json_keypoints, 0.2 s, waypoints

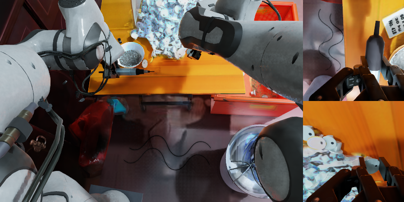R 580 -8 74, 11 32 -94, -96 27 -2, 29. L 461 255 87, 3 -6 -100, 99 11 2, 28. Camera 73 -1 810, 37 14 -92, 16 -98 -9
{"right": {"points": [567.2, -46.9, 186.9, 604.3, -14.6, 74.7, 556.6, -1.5, 73.6]}, "left": {"points": [457.9, 261.7, 207.1, 485.1, 257.4, 87.9, 437.4, 252.1, 86.9]}}

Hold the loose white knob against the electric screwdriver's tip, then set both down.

{"right": {"points": [534.3, -91.5, 202.7, 546.9, -27.1, 101.8, 526.9, -26.4, 101.8]}, "left": {"points": [478.7, 192.4, 210.5, 490.4, 177.7, 91.5, 470.5, 175.3, 91.5]}}
